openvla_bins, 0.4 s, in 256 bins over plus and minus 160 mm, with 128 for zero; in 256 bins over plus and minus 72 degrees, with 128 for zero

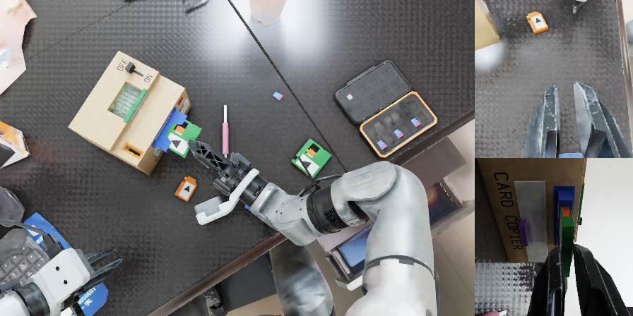R -69 -19 663, -80 -59 12, 0 -20 -98, 8. L -186 149 614, 64 -30 71, 58 79 -18, 11. Camera 720, -1 -20 -98

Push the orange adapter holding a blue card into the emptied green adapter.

124 126 128 128 128 128 0 128 128 128 128 128 128 32
